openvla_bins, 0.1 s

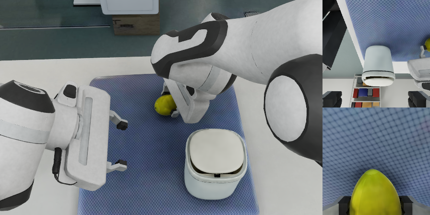R 24 -12 953, -41 63 67, 35 78 -52, 53. L -79 72 691, 82 30 49, -4 -82 57, 76. Camera 874, 0 -56 -83

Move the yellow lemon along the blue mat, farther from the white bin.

128 128 128 128 128 128 161 128 128 128 128 128 128 255
